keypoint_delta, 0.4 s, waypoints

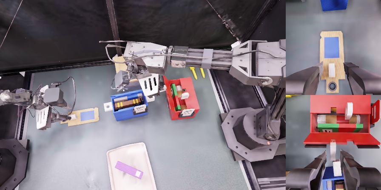R 60 579 318, 38 92 5, 14 0 -99, 22. L -286 656 245, 52 85 10, 16 2 -99, 32. Camera 732, 0 90 44, 100 0 0

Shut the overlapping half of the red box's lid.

R500500500501500496500500504 L493515502498501494495503503
